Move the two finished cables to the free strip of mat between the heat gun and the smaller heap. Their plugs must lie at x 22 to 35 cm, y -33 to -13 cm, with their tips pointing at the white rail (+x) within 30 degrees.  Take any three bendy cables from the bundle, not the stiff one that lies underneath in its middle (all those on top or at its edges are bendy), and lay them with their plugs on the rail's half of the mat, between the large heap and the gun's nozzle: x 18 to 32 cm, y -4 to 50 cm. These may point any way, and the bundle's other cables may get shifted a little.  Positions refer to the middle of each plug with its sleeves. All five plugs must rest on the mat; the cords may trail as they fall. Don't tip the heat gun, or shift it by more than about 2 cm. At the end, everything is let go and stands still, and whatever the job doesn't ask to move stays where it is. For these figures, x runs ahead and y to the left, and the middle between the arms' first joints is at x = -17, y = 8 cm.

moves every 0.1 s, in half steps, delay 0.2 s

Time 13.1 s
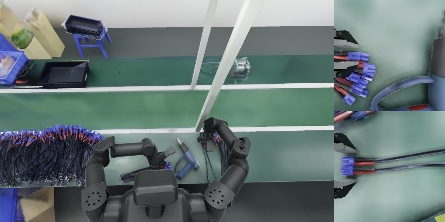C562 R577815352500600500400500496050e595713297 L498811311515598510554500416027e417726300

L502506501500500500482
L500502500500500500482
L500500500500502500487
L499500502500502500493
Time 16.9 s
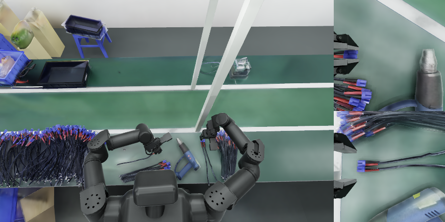C562 R577793349500600500400500496050e606705291 L490799332515598508551499414017e416716305

L486516566500502503490
L487520565
L490512540
L494520528
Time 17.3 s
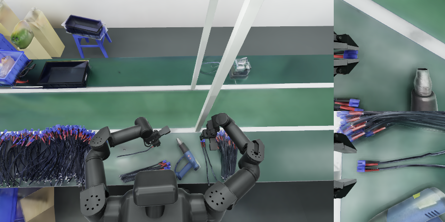C562 R577793349500600500400500496050e606705291 L488802345515598508550499413017e420714307

L498532526
L494534525502502501490
L495520514
L498518506
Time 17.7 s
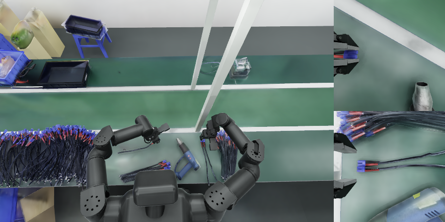C562 R577793349500600500400500496050e606705291 L487807351515598508550499413017e423713308

L501520506
L500524503
L500520503
L500516503
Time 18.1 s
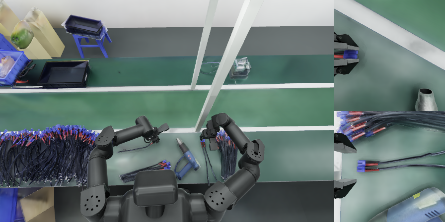C562 R577793349500600500400500496050e606705291 L486810351515599508549500413017e424714308

L500514503
L502516501
L502516501
L502510501
